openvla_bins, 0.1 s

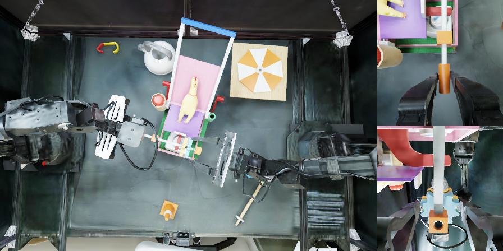R 9 67 643, -96 -27 3, -27 96 -7, 50. L -146 20 636, 46 19 87, -26 96 -8, 14. Camera 855, 2 -8 -100

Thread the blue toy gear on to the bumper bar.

128 128 129 128 128 128 150 128 128 128 128 128 128 0
